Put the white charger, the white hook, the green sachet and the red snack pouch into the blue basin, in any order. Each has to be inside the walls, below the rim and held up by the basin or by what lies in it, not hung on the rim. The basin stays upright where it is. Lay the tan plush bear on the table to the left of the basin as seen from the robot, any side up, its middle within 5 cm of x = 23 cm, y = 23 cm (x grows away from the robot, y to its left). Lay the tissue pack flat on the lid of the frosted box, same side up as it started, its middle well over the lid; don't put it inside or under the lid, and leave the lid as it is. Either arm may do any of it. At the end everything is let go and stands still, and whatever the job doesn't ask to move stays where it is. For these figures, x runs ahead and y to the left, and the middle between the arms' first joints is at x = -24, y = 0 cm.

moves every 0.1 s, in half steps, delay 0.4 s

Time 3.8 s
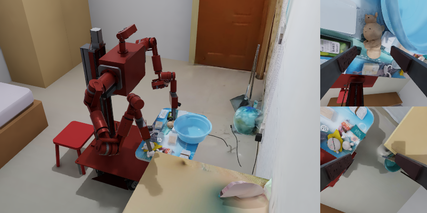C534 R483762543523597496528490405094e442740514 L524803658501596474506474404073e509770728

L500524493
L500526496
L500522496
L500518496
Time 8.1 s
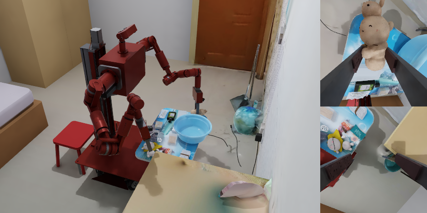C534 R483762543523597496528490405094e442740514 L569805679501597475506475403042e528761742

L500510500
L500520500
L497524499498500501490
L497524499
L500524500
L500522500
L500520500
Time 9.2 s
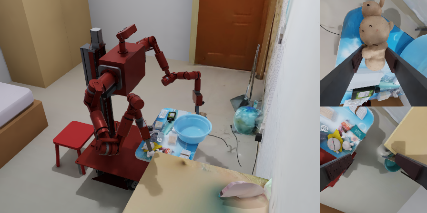C534 R483762543523597496528490405094e442740514 L569811677501596473506473404042e526763742

L500502500499500498533
L500502500500500500520
hold
hold
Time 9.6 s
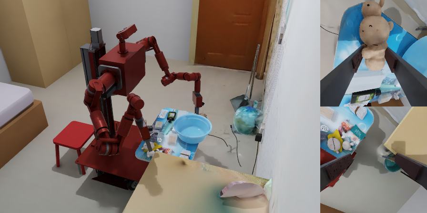C534 R483762543523597496528490405094e442740514 L569814677501596473506473404053e525764743

hold
hold
L491494501
L481486500
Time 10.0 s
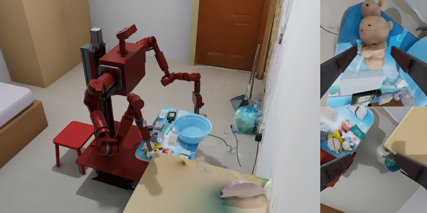C534 R483762543523597496528490405094e442740514 L569813677502596473505473404074e525764743

L464476498506506510500
L450468498514514520500
L434454491515516521500
L422444486514516520500
L418442484514516520509
L419442481513516522509
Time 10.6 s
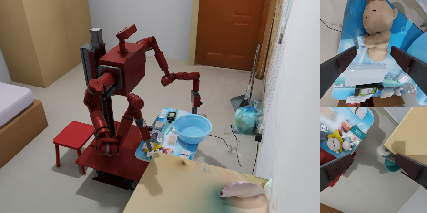C534 R483762543523597496528490405094e442740514 L560808678491598480501480402074e526762738

L433450482513518522500e520460455
L449460489514516520500e526456466
L474480495509508511500
L495496499
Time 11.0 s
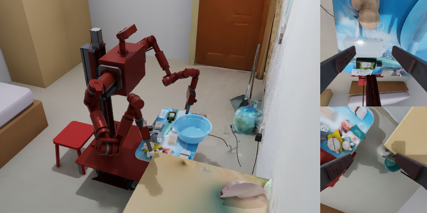C534 R483762543523597496528490405094e442740514 L542796674473596493491490401083e530755728

hold
hold
hold
L480512486501502502500e491504493
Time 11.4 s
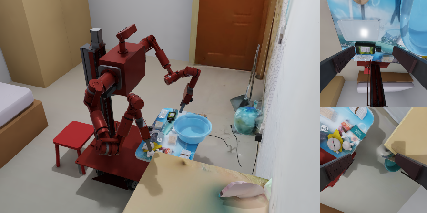C534 R483762543523597496528490405094e442740514 L538792673467594499487495401083e532750723

L428542457504506507500e472514477
L370570431507508512500e450524460
L340578423509508511500e439526453
L348566437508508509500e441520456
L396540462503506505500e458512472
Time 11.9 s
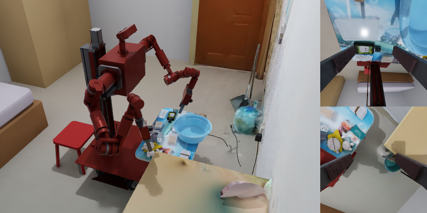C534 R483762543523597496528490405094e442740514 L528798667464593503484497401083e527752719

L461514486e485504490
L492502498
L500500500
hold
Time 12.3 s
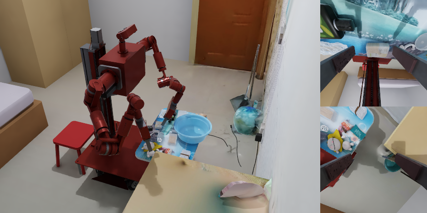C534 R483762543523597496528490405094e442740514 L501810656459591509480500402083e519755713

hold
L497512502
L495520503
L495524503
L495524503
L494520501
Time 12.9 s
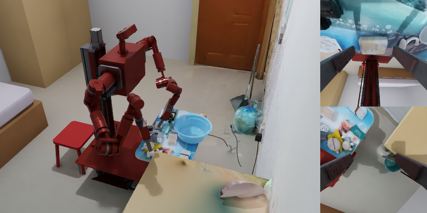C534 R483762543523597496528490405094e442740514 L500810655459591508480499402083e517756712

L494516501
L495510503e505500504
L497508502e507498503
L500504500501500502461
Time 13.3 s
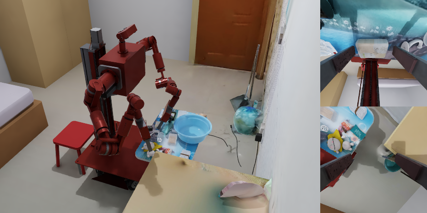C534 R483762543523597496528490405094e442740514 L499815655459591508480499402083e516758713

L500502500501500502461
L500500500500500500476
L500500500500500500487
L500500500500500500487
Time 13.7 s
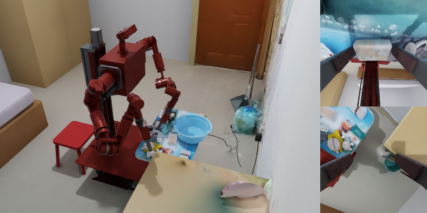C534 R483762543523597496528490405094e442740514 L498818656458590509480500402062e516758714

L500500500500500500487
L507492503
L514482508
L527466514500496500490
L537454520500494500490
L540454520500494500490
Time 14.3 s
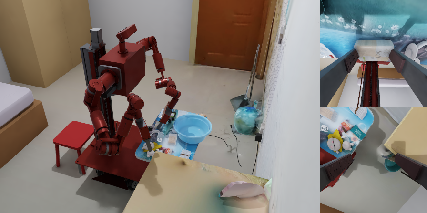C534 R483762543523597496528490405094e442740514 L498817656458590509479500402058e517758714

L542456519500494500490
L523476512
L505494501e513494506
Le509496504
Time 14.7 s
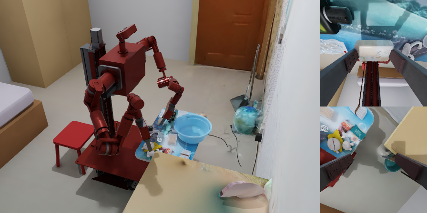C534 R483762543523597496528490405094e442740514 L505808660458590507483500402058e521756716

hold
hold
hold
L539510526e526492524
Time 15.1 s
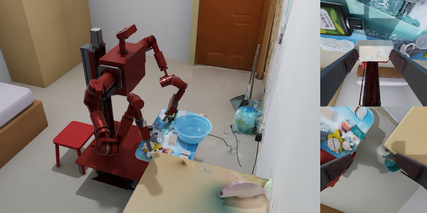C534 R483762543523597496528490405094e442740514 L508805661458590507484500401058e525754718

L629522584503498501490e576470573
L695512624502492499490e604442608
L663496605499490498490e580444592
L573494547499494498490e534472541
L513496506
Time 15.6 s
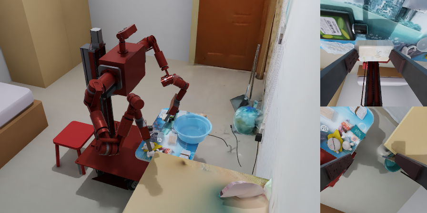C534 R483762543523597496528490405094e442740514 L520808669457590507483500401058e530752724

hold
hold
hold
L497510502
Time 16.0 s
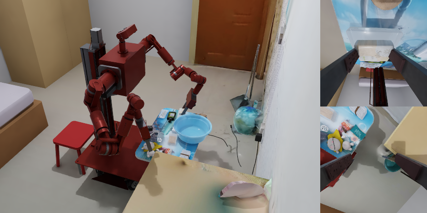C534 R483762543523597496528490405094e442740514 L542807683458591505489500401058e542744737

L494518501
L496518500
L497514499
L498510501
L500508500
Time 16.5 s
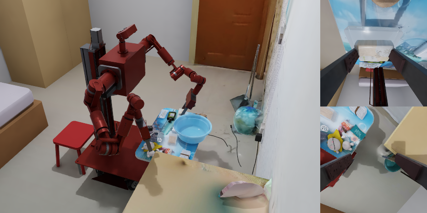C534 R483762543523597496528490405094e442740514 L541808682458591504489500401058e542745737

L500504500502500499523
L500500500502500499523
L500500500500500500511
hold
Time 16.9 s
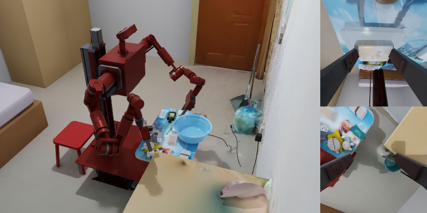C534 R483762543523597496528490405094e442740514 L541811682458591504489499401058e541746737

hold
hold
L503490498
L506480499
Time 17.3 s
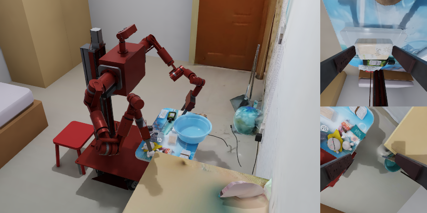C534 R483762543523597496528490405094e442740514 L541811683458591505488500401080e542746737

L511466510
L514454520
L517442536
L521434555
L521438562
L520442569
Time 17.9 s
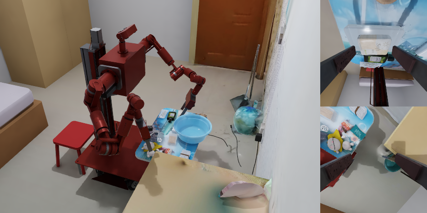C534 R483762543523597496528490405094e442740514 L542803685458590505488500401080e544744740

L516456558
L512466547
L505482525
L503496505
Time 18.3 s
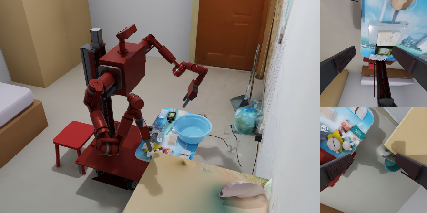C534 R483762543523597496528490405094e442740514 L547790698458590505488500401080e547740748

hold
hold
R511492503501484502470
R524484505502468503470
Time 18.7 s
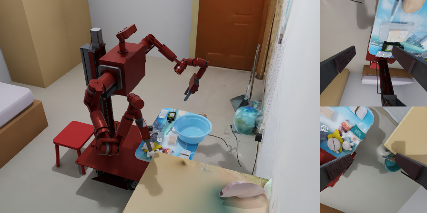C534 R483762543523597496528490405094e442740514 L548787703458591505488500401080e548739753

R534478506502466503486
R539474507503466505500
R524484505502480503500
R505496501
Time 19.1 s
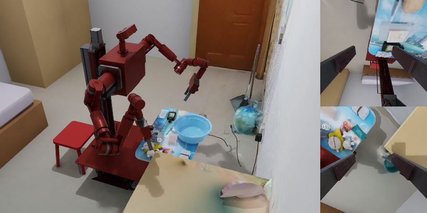C534 R486761543522598500539491409068e443738514 L548787703458591505489500401080e548739753

hold
hold
R507508508500496500500e499504503
R524534525504486502500e501516509
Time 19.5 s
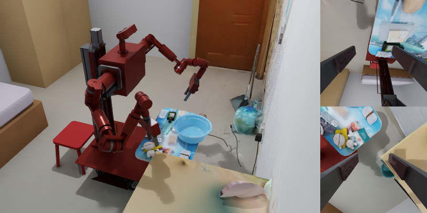C534 R491757544520598504553493416065e447735514 L548787703458591505489500401080e548739753

R544568546508474505500e501530518
R558602561509466507500e500538523
R559628567506462506500e500544528
R549646566503462505500e498546532
R538648559502462503500e495544531
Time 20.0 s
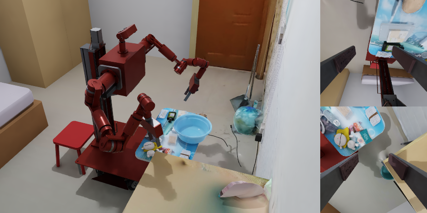C534 R498768551516598511566497425065e447740516 L548787703458591505489500401080e548739753

R523640547499464503500e494540529
R509612534497472499500e493530523
R501568521497484499500e494518513
R500526507498494501500e499506505
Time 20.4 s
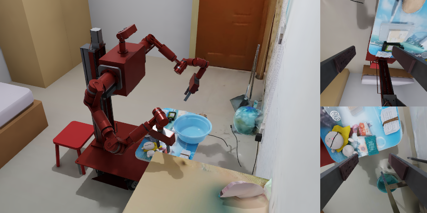C534 R508798565509598517585501447065e446748522 L548787703458591505489500401080e548739753

R501506502
hold
hold
hold
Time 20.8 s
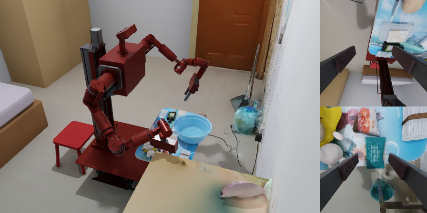C534 R508811568507599516590501456065e446752525 L548787703458591505489500401080e548739753

R503508501
R505518501
R507522500
R507524500
R503520501e493518516
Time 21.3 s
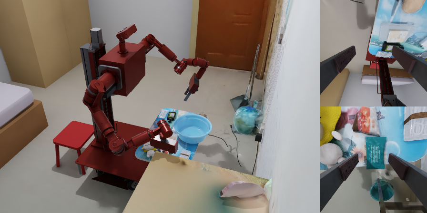C534 R508811568507598516590501456065e446752525 L548787703458591505489500401080e548739753

R501516502e491520517
R499512503
R499508503
R500504500502500499461
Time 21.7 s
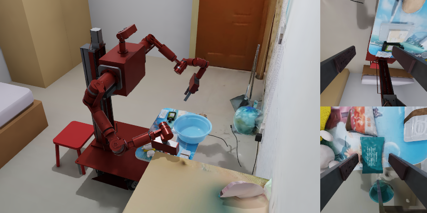C534 R509817568507599516590501456065e446754527 L548787703458591505489500401080e548739753

R500500500502500499461
R500500500500500500477
R500500500500500500485
R500500500500500500485
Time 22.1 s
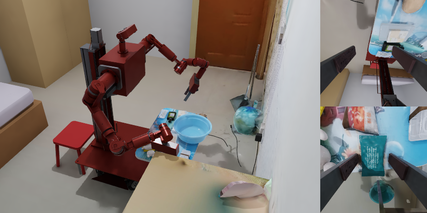C534 R510818569508598516590500456045e445756529 L548787703458591505489500401080e548739753

R500500500500500500485
R501488497
R502478496
R512458500501514497490
R519440505504526495490
R531426521506530494490e526498520
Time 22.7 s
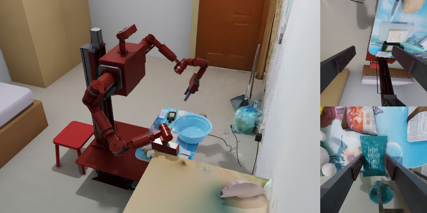C534 R510818569507598516590500456041e445755529 L548787703458591505489500401080e548739753

R540418539505530492490e544498534
R547418556505530492490
R549426559506530494490
R551430565505528492490
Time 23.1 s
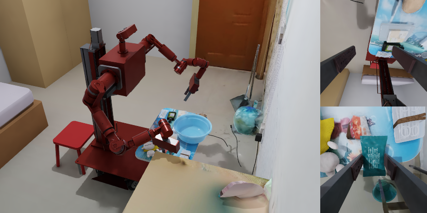C534 R514803571513598517580500440041e451753531 L548787703458591505489500401080e548739753

R552434567505528492490
R551436570506530494490e558488577
R550438572506530494490e555488588
R552440576505530492490
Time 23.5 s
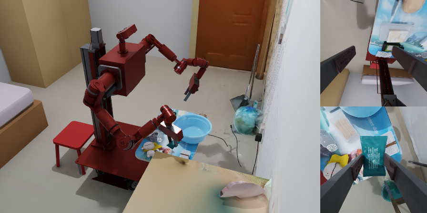C534 R524790582521596516566499425041e461751540 L548787703458591505489500401080e548739753

R552442576505528492490
R542450563505528492490
R532460550505530492490e523486570
R517478525502516496490e509498546
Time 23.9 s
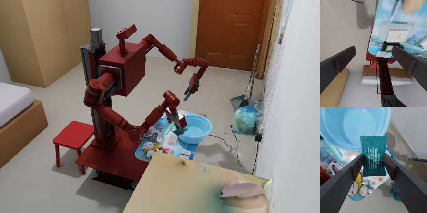C534 R535776598529595514546499411041e472747555 L548787703458591505489500401080e548739753

R503494510
hold
hold
hold
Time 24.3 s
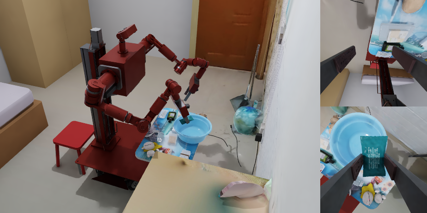C534 R542767608536593511529500404041e478742566 L548787703458591505489500401080e548739753

R508508505503500501490e499502503
R524528516e496508512
R542556528504502500490e494516525
R554582535505502501490e489520532
R557602536e488522538
R551614535e487522540
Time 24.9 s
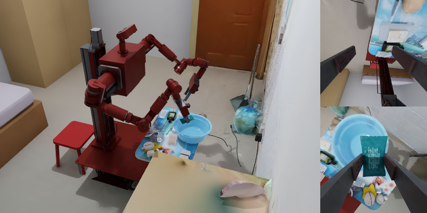C534 R545770609536593512528502404041e478743569 L548787703458591505489500401080e548739753

R538618529497500499490e484522540
R527606521495500499490e487518536
R516586516e489512528
R505552509497498499490e493508516
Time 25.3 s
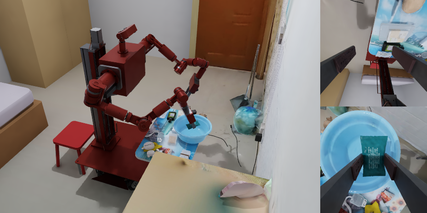C534 R558794617536592514527504404041e476748577 L548787703458591505489500401080e548739753

R500518504e497504507
hold
hold
hold
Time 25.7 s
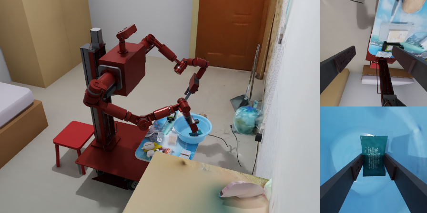C534 R560810620536593511527501404041e474750582 L548787703458591505489500401080e548739753

hold
R502508499
R502518499
R500518500
R500514500
R500510500
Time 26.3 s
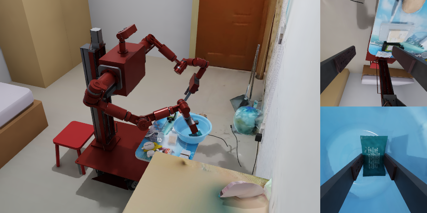C534 R561811620536593511527501404041e473751582 L548787703458591505489500401080e548739753

R500508500
R500504500500500500522
R498502501500500500522
R498500501500500500511
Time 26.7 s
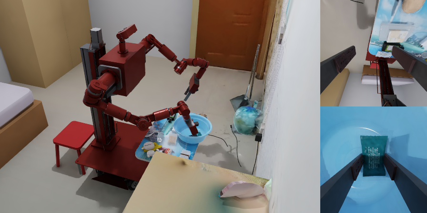C534 R561814620536593511527501404041e473751583 L548787703458591505489500401080e548739753

hold
hold
hold
R498488501
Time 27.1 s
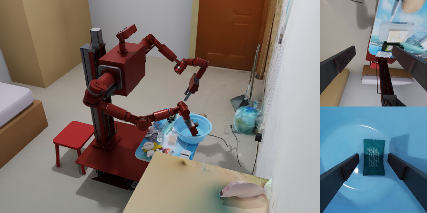C534 R561814620536593511527501404062e472752583 L548787703458591505489500401080e548739753

R497476499
R489456497500516504500
R481440495501532509500
R464426487501534509506
R447416478502534508506
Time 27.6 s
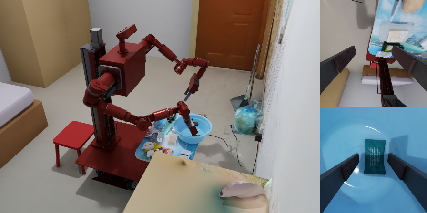C534 R560812620536593511528501404062e473751583 L548787703458591505489500401080e548739753

R436420471502534508500
R428430466500534507500
R422436463500536507500
R418442460501536509500
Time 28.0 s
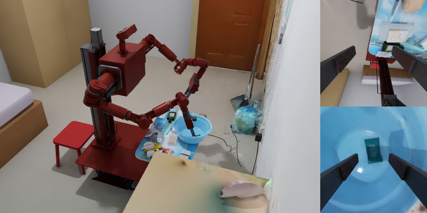C534 R552797618531595504503503400068e474749583 L548787703458591505489500401080e548738753

R432452468502534511500
R446462476502534511500
R472480489500520504500
R495496499
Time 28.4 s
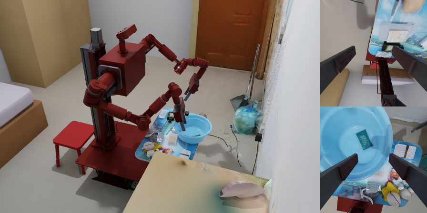C534 R536782609525597496476502403068e474749582 L548787703458591505489500401080e548738753

Re502498492
hold
hold
hold
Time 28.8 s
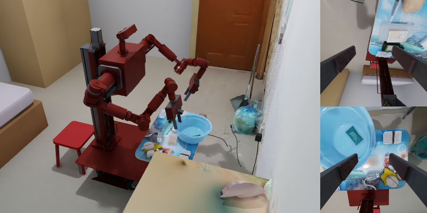C534 R529777606520598493460501408068e475748582 L548787703458591505489500401080e548738753

hold
R495518487500504500500e492512486
R483568459501514502500e467544457
R459620431502524503500e436572429
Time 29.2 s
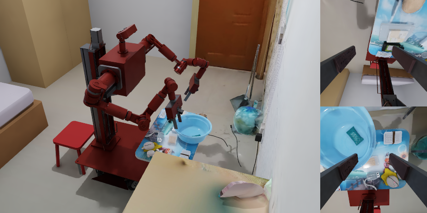C534 R529777606521598493460502408068e474750580 L548787703458591505489500401080e548738753

R432644422501528506500e412582415
R421636433501522509500e409570426
R437592456500514507500e434544451
R469536483500506504500e472516480
R493508497
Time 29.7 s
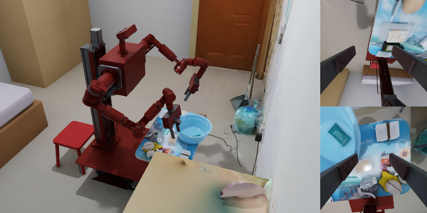C534 R519802592517598491445502417068e463760570 L548787703458591505489500401080e548738753

hold
hold
hold
R500510500500498500500
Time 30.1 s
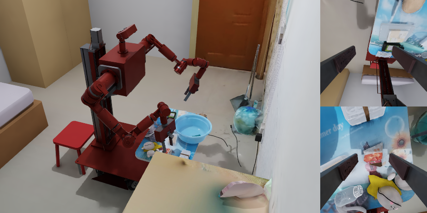C534 R513810588514599490441500419068e455766563 L548787703458591505489500401080e548738753

R500522500500496500500
R500526500500496500500
R501524502500496500500
R503520501
R502518499
R501514497
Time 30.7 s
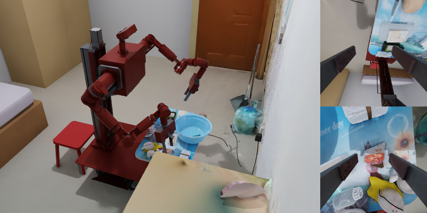C534 R514814589514599491443501418068e453767563 L548787703458591505489500401080e548738753

R501510497
R500504500500498500461
R500502500500498500461
R500500500500500500477
